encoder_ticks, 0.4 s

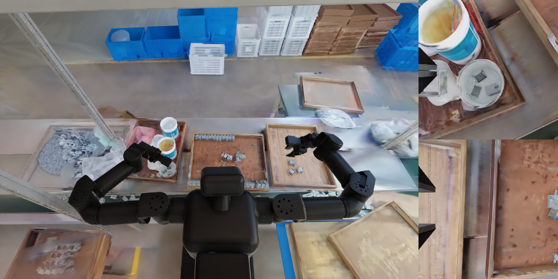R joints -99 -88 109 -97 -20 2 64, 421 -435 216, 17 34 -93, 98 -3 17, 39. L joints -92 94 -101 -131 -17 11 -65, 380 364 221, 32 1 -95, -84 48 -27, 1. Camera -198 20 1274, 56 3 -83, 1 -100 -2
920,1051,3287,948,1820,2066,2772,39,1006,3121,901,562,1859,2178,1303,1

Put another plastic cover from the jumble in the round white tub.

920,1051,3287,948,1820,2066,2772,38,1033,3106,871,576,1837,2192,1345,0
